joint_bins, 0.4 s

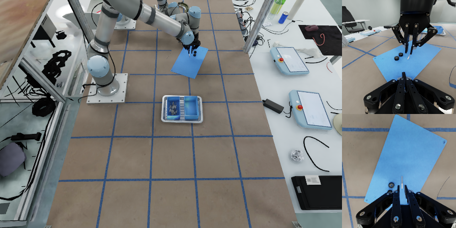R joints 107 -60 96 -127 -90 106, 572 -61 42, 0 0 -100, -100 -1 0, 18. L joints -90 -131 -125 19 41 50, 554 42 16, 36 -75 -56, -90 -43 0, 0. Camera 419 -1112 993, 0 48 -88, 100 -1 0

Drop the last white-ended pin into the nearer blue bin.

128 128 128 128 128 128 51 128 128 128 128 128 128 0
